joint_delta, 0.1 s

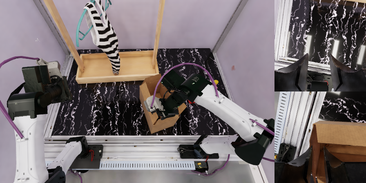R joints 43 76 75 -78 -33 -62, 122 -98 210, -24 51 -82, 94 33 -7, 22. L joints 6 53 77 -71 -3 -3, 199 339 292, 68 13 -72, 19 -98 -1, 43. Camera -118 7 853, 51 2 -86, 0 -100 -2

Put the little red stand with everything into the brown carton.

R482495507505477476501 L500500500500500500501
